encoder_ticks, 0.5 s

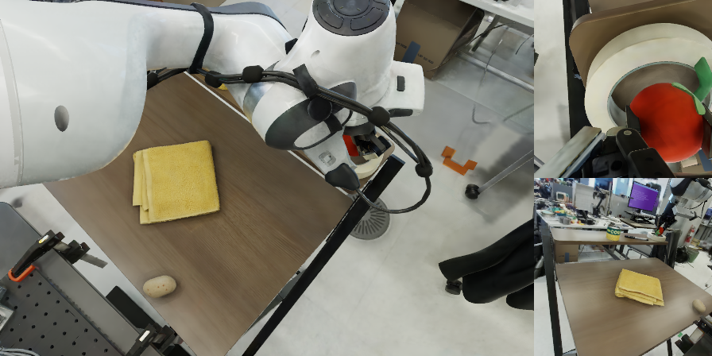R joints -4 60 -13 -64 15 142 -7, 827 -176 180, 30 -6 -95, 21 98 0, 41. Camera 460 -276 710, 35 29 -89, 65 -76 0
2005,2735,1901,1320,2222,3659,1974,41

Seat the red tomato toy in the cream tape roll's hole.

1999,2772,1902,1365,2222,3658,1979,7
